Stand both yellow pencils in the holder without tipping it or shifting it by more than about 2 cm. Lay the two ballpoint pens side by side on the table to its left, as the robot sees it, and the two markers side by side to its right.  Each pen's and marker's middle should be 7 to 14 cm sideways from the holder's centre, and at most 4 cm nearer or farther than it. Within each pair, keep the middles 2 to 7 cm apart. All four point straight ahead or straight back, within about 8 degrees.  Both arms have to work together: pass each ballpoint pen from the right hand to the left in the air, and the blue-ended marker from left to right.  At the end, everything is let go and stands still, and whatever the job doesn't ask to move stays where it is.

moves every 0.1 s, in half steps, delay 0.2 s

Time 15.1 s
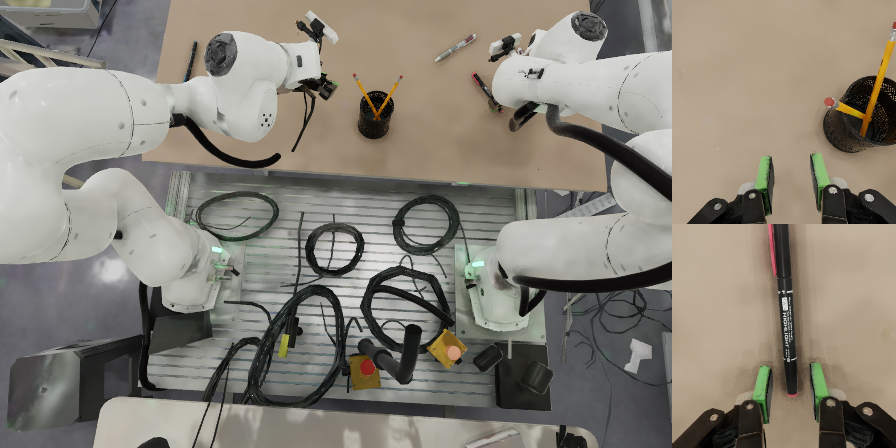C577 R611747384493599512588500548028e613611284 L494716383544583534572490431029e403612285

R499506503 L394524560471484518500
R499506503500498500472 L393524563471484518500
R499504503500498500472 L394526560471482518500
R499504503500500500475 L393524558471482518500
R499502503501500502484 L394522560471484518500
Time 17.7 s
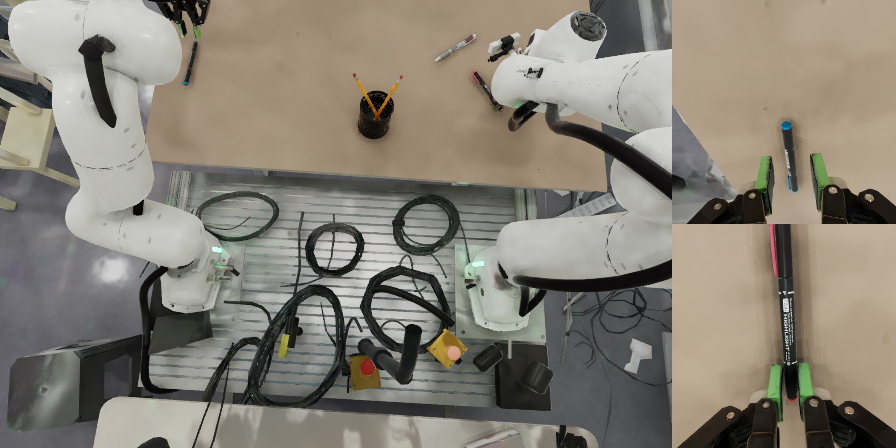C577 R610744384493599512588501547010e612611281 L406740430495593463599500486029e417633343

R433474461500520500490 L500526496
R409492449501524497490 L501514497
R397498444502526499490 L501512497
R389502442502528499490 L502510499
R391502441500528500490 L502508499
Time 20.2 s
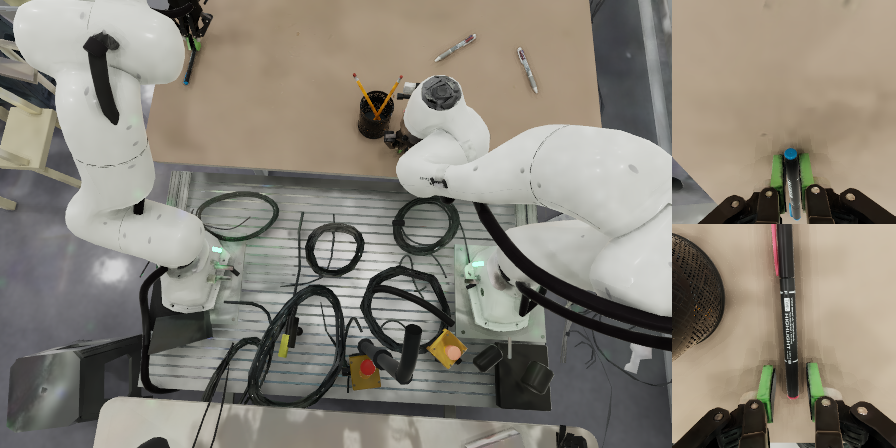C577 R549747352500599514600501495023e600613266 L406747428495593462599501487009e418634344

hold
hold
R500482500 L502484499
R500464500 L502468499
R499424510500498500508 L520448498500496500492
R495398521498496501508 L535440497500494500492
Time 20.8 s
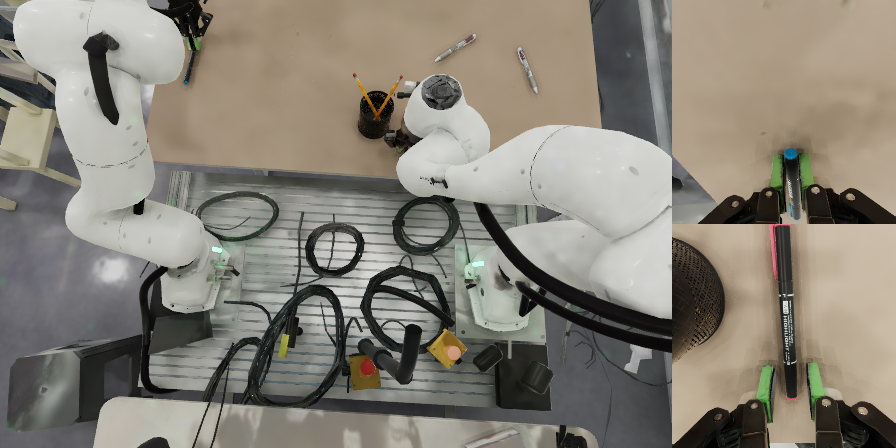C577 R549744353501599515600500494023e601613263 L407745428495593462599500487009e418634343

R492382541498496501507 L572456495500490500491
R491386550498494501500 L596474493500486500491
R491394564500494500500 L617488493500486500491
R492396568502494499500 L624486494500484500491
R486422576503490501500 L624482494500484500491
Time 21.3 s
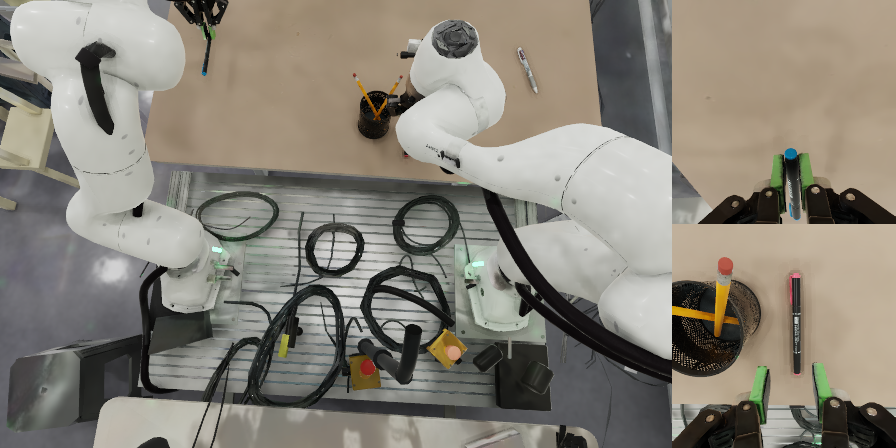C577 R548716365500599516600501498032e604614257 L426735427499593462600500497009e421631340

R486446583503486501500 L624484494500484500491
R483492591510474501500 L624486494500484500492
R480516597518462504500 L625488496500484500491
R480550588522456506500 L623486497500484500491
R483562582521454505500 L623486497500484500491
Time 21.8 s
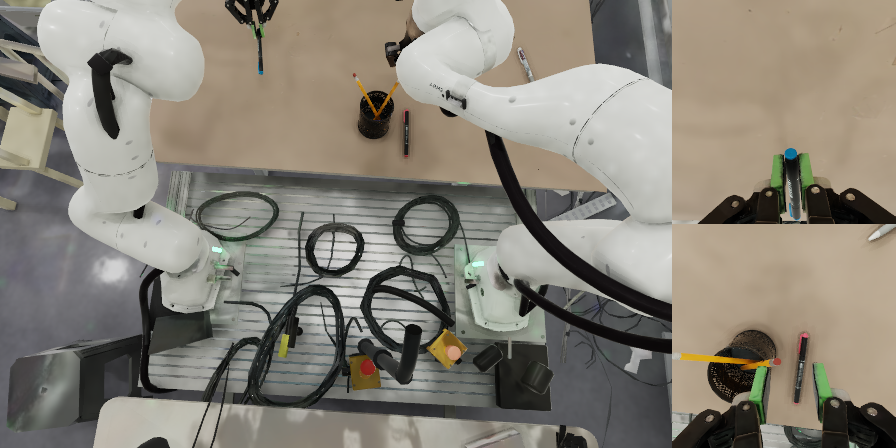C577 R544704385496597523599501515032e603612268 L457732425504593463599500511009e428633339

R486552558516464505500 L625484496500484500491
R490534535511476503500 L627486495500484500492
R497508511505488502500 L625486496498484501491
R496502500 L625486496498484501491
L626484498501484502492
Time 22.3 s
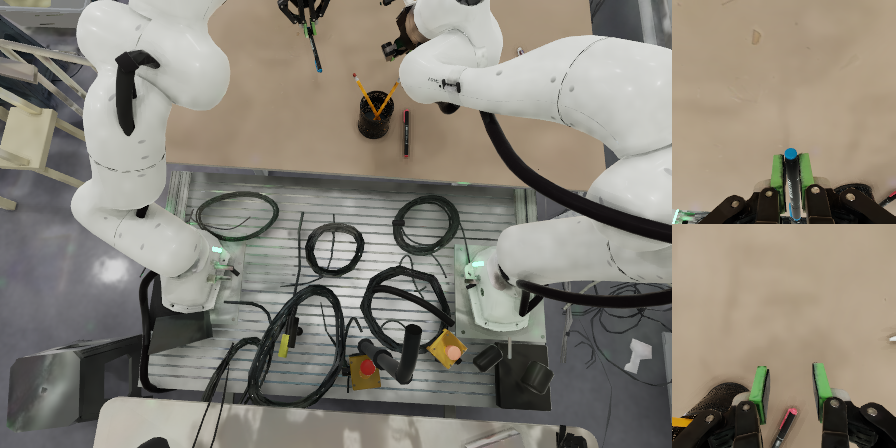C577 R540716401484593534589499545032e603612284 L494728424511593464596500527009e438639341

L625484496501484502491
L610486497500484500491
L596490500500484500491
L562492501500488500491
L540492499500492500491
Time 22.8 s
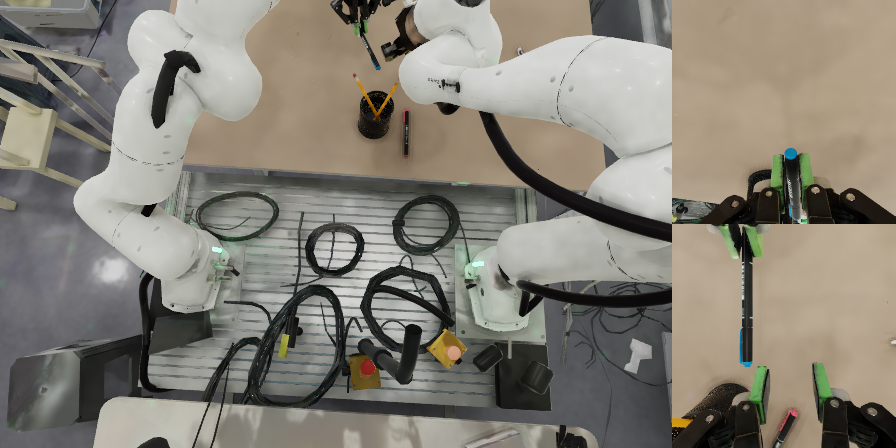C577 R540716401483593534589500545032e603612284 L522725423515593465591500540009e448649345

L514494501
L503498501
hold
hold
hold
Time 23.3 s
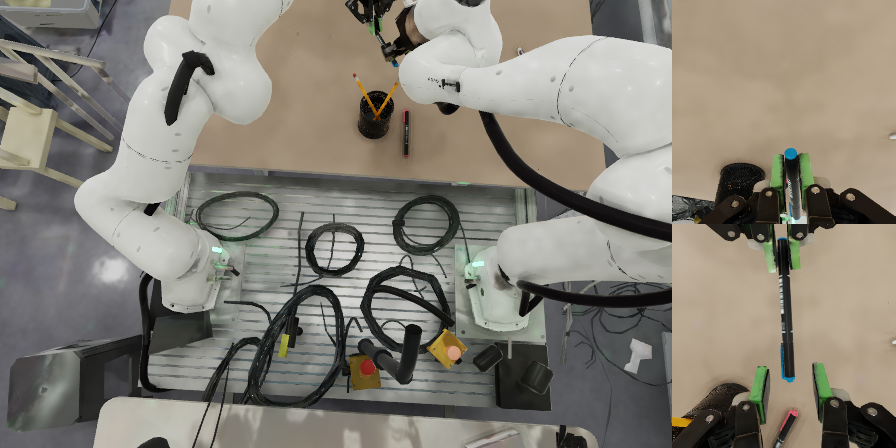C577 R540716400483593533589500545032e603612285 L529724423517593466589500545009e451654346

hold
R495506507
R491510516
R486516528
R485518531
R485516526
R488514520
R492510515
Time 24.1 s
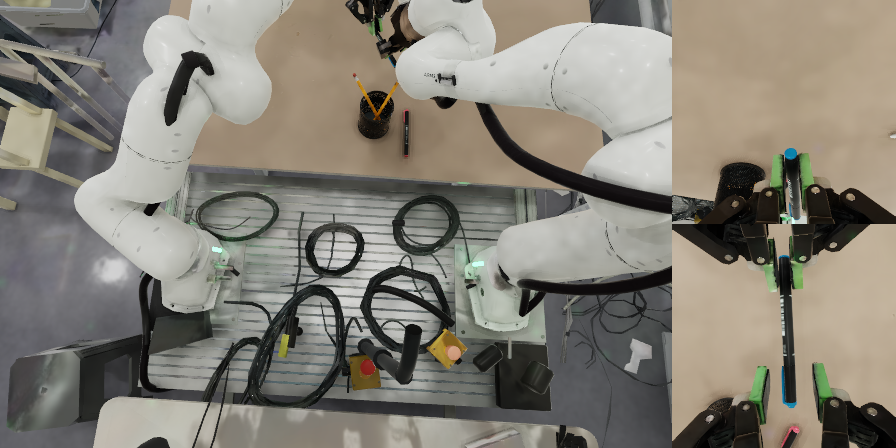C577 R537720406483593533589500545032e603613292 L529724422517593466589500545009e450654346

R495510512
R495510512
R496508509
R496508509
R496510509
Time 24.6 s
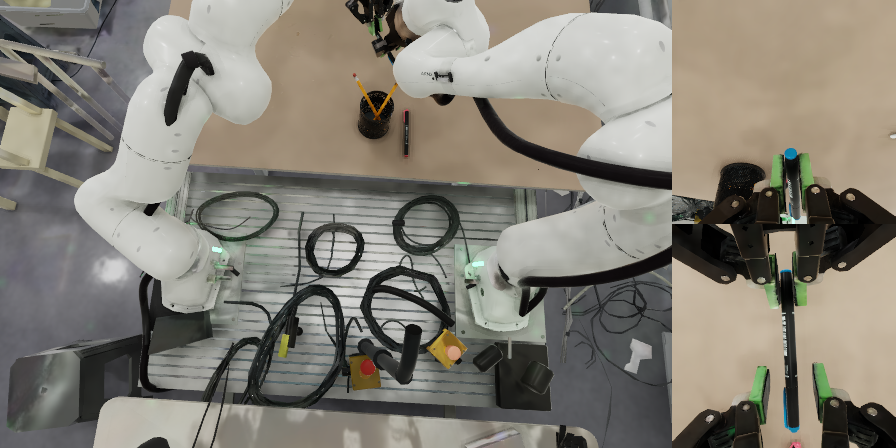C577 R536723408483593533589500545032e602614297 L529724422517593466589500545009e451654346

R498508508
R498504505500500500468
R501498502500500500468
R501500502500500500470
R500500500500500500480
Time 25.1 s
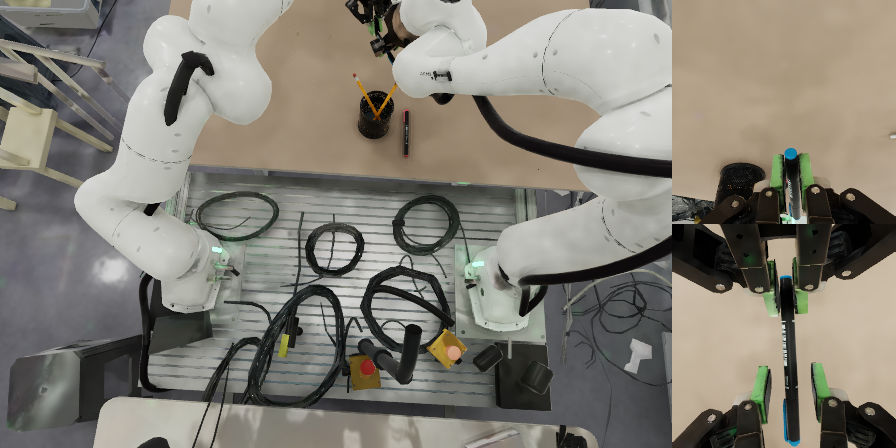C577 R535724409483593533589500545025e602615299 L529724422517593466589500545009e451654346

R500500500500500500489
R500500500500500500490
R500500500500500500490
R500500500500500500490 L500500500500500500523
L500500500500500500523
